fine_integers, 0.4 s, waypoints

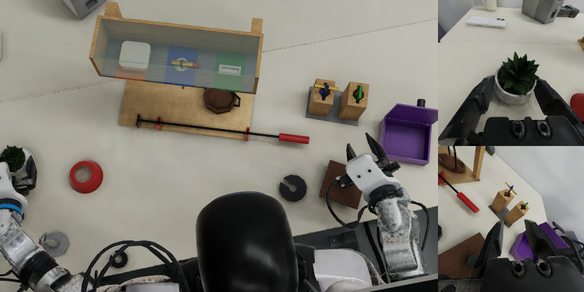R 227 -258 108, 93 5 -37, 26 -80 55, 33. L 316 402 29, 88 0 -47, 0 -100 0, 58. Camera -5 42 1085, 27 -4 -96, -16 -99 0
22665,-25810,10815,22283,7905,15422,3303,31646,40187,2875,26920,42,16138,5829

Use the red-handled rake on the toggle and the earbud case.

23346,-19421,6644,18526,13714,13280,3400,31667,40188,2907,26924,59,16143,1758
